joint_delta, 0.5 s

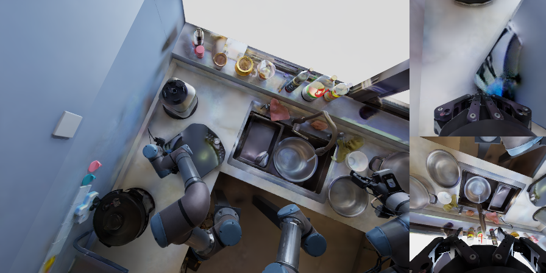R joints 44 -126 112 -96 -69 -41, 381 -278 514, 48 2 -88, 0 100 2, 87. L joints 130 -54 109 -146 -90 234, 355 683 26, 0 0 -100, -23 -97 0, 0. Camera 349 385 1358, 12 2 -99, 13 -99 -1

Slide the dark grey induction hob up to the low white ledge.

R500500500500500500501 L500500500500500500501
